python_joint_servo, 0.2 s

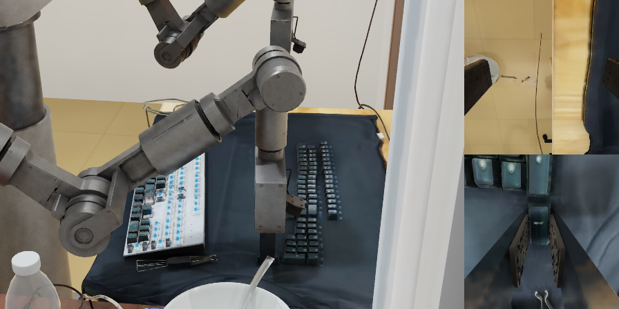R joints 143 -95 -100 -70 6 123 8, 501 -208 16, 0 0 -100, 10 -100 0, 16. L joints -118 -88 105 -108 -12 134 -21, 476 423 53, -1 0 -100, 2 -100 0, 94. Camera 573 -1208 713, -11 88 -46, 99 13 0
right.servo_j([2.500, -1.662, -1.752, -1.214, 0.105, 2.145, 0.140])
right.gripper.move(0.016)
left.servo_j([-2.061, -1.542, 1.824, -1.878, -0.201, 2.347, -0.372])
left.gripper.move(0.094)

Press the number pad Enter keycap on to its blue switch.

right.servo_j([2.511, -1.666, -1.752, -1.230, 0.105, 2.172, 0.145])
right.gripper.move(0.012)
left.servo_j([-2.055, -1.541, 1.824, -1.882, -0.200, 2.343, -0.372])
